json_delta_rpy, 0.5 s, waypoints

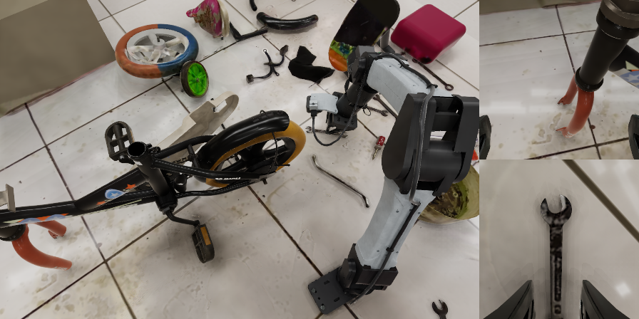R 365 -402 35, 9 14 -99, 82 -58 -1, 33. L 276 389 304, 84 0 -54, 0 -100 0, 98. Camera 112 17 702, 37 -19 -91, -45 -89 0

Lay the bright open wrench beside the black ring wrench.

{"right": {"position": {"x": -3.7, "y": 2.1, "z": -28.4}, "rotation": {"roll": 0.3, "pitch": 0.3, "yaw": -0.6}, "grip": 0.35}, "left": {"position": {"x": -0.1, "y": -0.1, "z": 0.2}}}
